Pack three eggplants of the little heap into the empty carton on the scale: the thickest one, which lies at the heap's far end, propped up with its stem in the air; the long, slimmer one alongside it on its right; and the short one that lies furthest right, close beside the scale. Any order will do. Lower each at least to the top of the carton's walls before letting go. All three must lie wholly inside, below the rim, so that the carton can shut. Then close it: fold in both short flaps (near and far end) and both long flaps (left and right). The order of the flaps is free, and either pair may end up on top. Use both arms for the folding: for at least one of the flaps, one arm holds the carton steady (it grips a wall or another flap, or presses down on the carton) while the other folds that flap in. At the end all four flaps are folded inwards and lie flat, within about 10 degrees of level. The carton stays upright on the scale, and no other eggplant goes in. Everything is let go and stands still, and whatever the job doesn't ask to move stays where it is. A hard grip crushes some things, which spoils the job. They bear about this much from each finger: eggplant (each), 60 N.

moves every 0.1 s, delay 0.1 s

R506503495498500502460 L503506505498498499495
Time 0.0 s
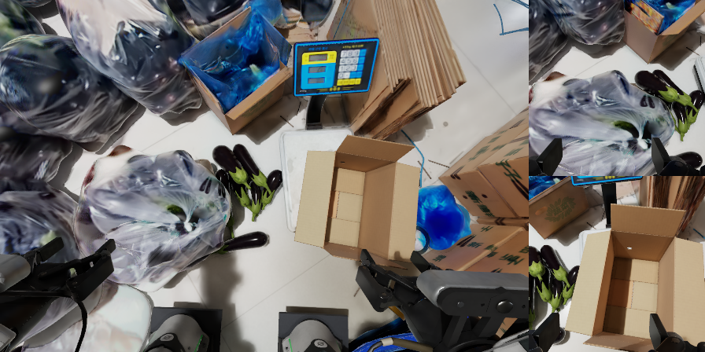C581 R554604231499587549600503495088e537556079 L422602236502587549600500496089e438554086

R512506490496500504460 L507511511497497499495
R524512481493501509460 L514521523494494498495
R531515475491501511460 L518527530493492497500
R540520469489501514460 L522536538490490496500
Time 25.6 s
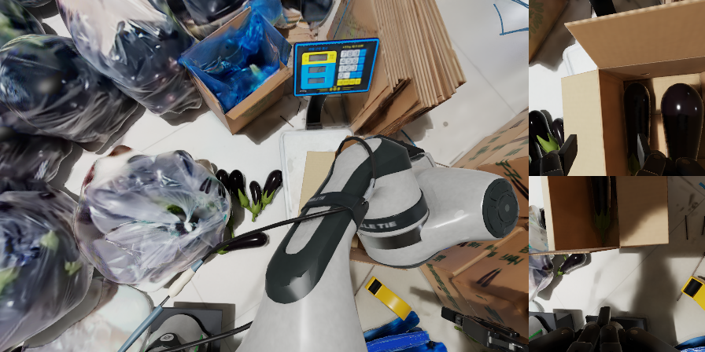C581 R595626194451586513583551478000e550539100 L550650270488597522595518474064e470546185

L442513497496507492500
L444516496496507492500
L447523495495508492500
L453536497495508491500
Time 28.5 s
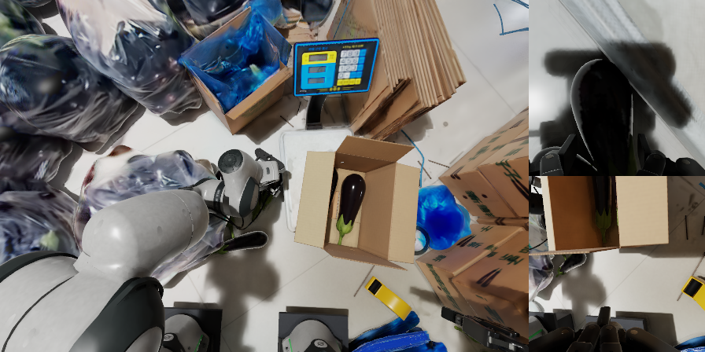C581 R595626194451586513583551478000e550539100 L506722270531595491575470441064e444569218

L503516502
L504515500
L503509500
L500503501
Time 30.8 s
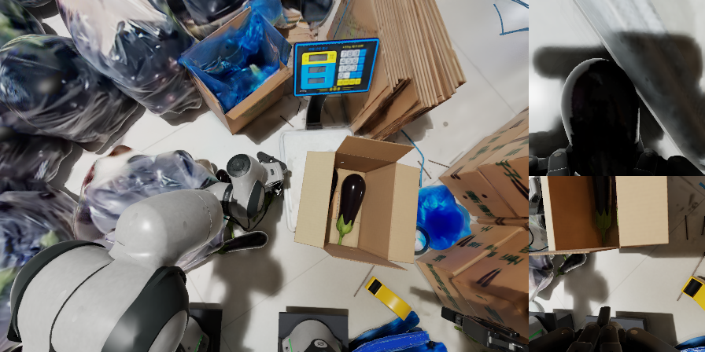C581 R595626194451586513583551478000e550539100 L508728270529595492582471450054e448574220

L499496500498494501490
L499496500498494501490
L500494500498494501490
L499493500499495500490
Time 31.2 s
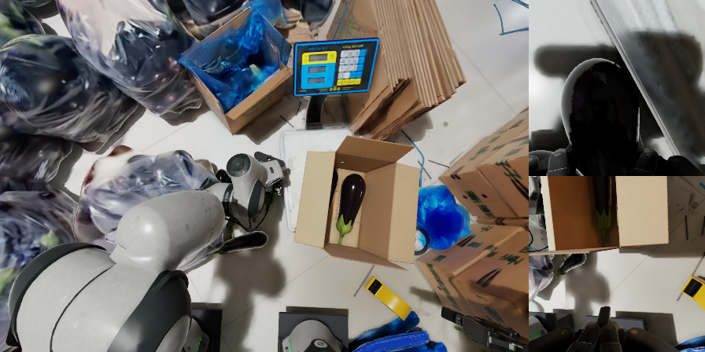C581 R595626194451586513583551478000e550539100 L508728270529595492586470459054e449573219

L497490500
L496487500
L495484501
L495482500
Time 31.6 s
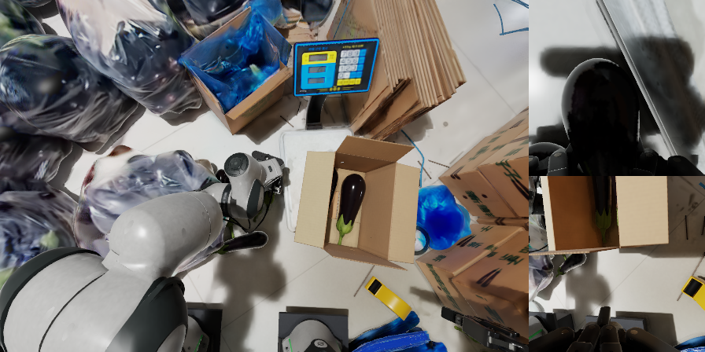C581 R595626194451586513583551478000e550539100 L507724271529595492588470462054e449570218

L494480500
L495478500
L496468499
L498459498
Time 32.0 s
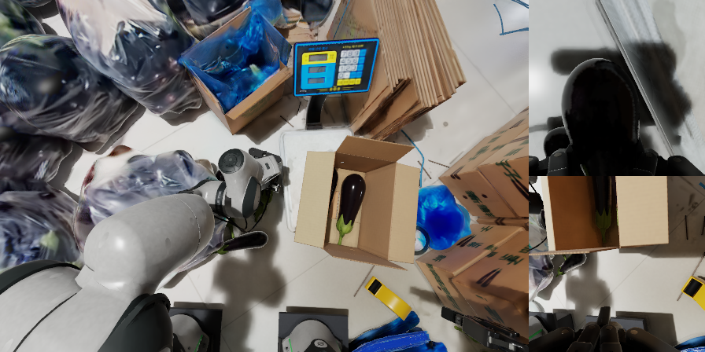C581 R595626194451586513583551478000e550539100 L504716271529595492588470462054e447563214

L503447495499498502490
L508443494500497504490
L514439493501496506490
L514438492501495507490
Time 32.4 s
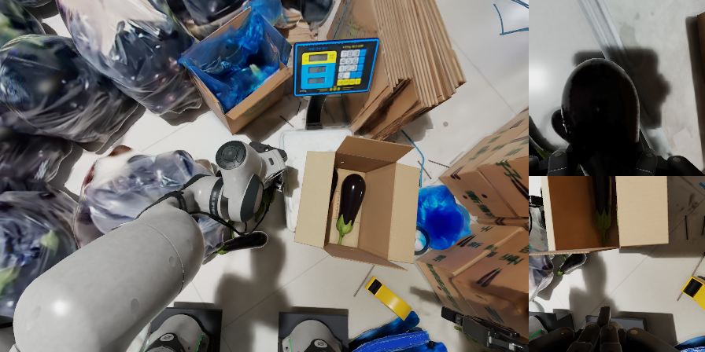C581 R595626194451586513583551478000e550539100 L507694270526596493589473464054e447550202

L514437493500495507490
L515438494500495507490
L523442493500495508490
L530445491501494508490
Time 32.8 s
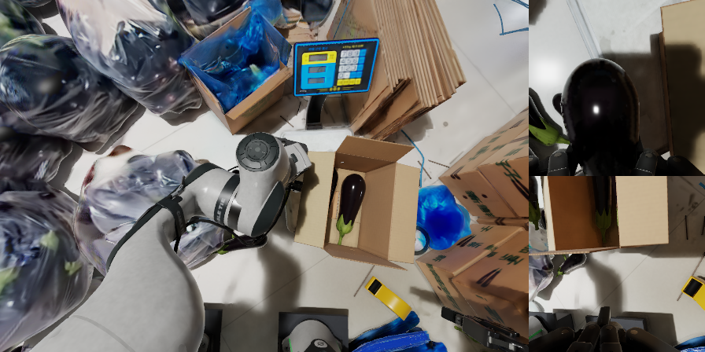C581 R595626194451586513583551478000e550539100 L514668267517598496594483470054e450538186

L541453491501494508490
L546460490501494508490
L554471491500494508490
L558477491500495507490
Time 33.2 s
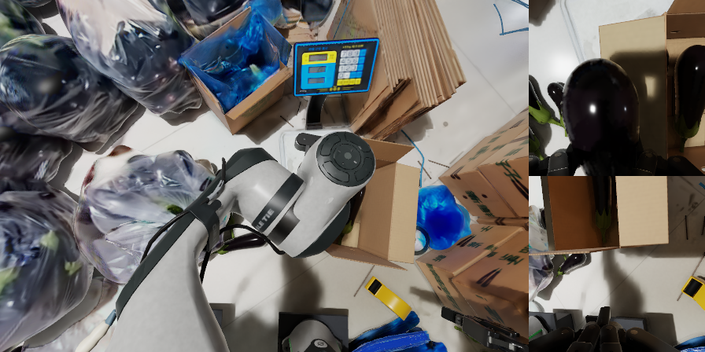C581 R595626194451586513583551478000e550539100 L532649261506600499597494478054e454536180

L560485491500496505490
L560488491501497503490
L553493492
L545496494
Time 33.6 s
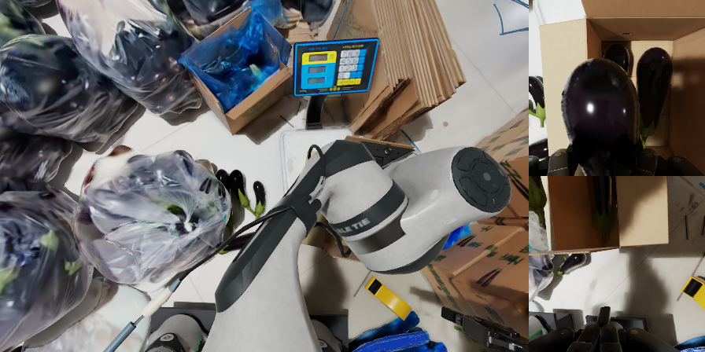C581 R595626194451586513583551478000e550539100 L557644255501600500598499483054e465543184

L529498497
L518498499
L506497499
L501497500
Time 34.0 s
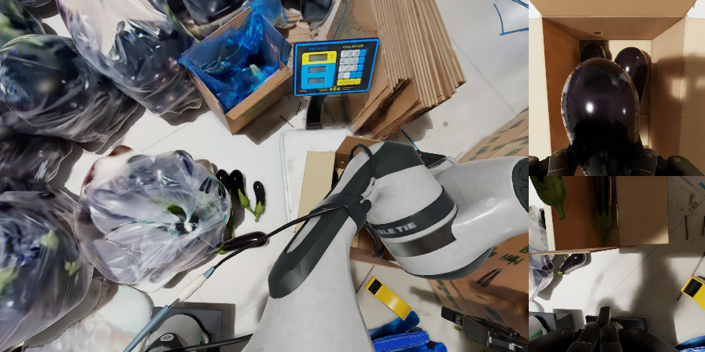C581 R595626194451586513583551478000e550539100 L569644253500600500599500483054e472549187

L499498500
L500498500
L500498500
L500498500
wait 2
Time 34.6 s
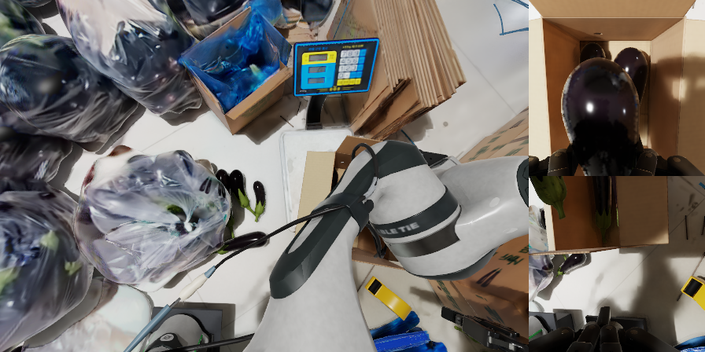C581 R595626194451586513583551478000e550539100 L569643253500600500599500483054e472549187

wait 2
L500510500
L501519500
L502534501
L502541501
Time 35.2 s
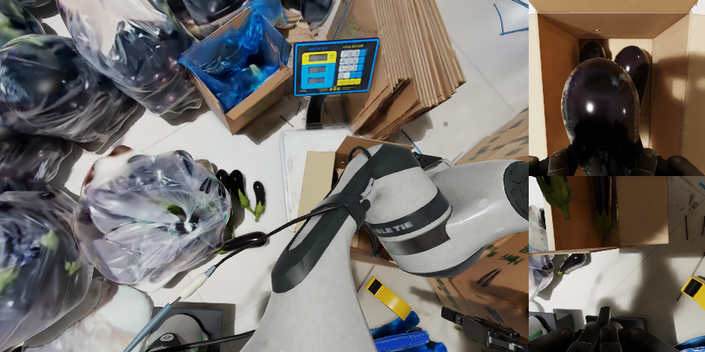C581 R595626194451586513583551478000e550539100 L569649253500600500599500483053e473550188

L501543501
L501541501
L501539502
L501540501
